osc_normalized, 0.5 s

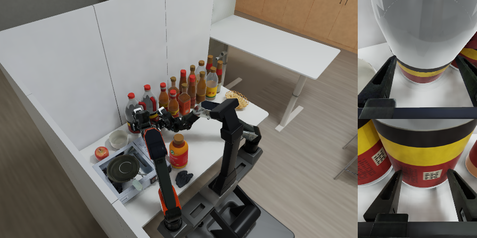R 505 -2 49, 94 0 -33, 0 -100 -1, 57. L 521 125 112, 84 -27 -47, -30 -96 1, 77. Camera -372 650 1154, 50 -49 -71, -70 -72 0

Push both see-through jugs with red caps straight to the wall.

[-0.038, 0.040, -0.010, -0.017, 0.016, 0.018, -0.25, -0.032, -0.007, -0.017, 0.012, 0.045, -0.018, -0.66]
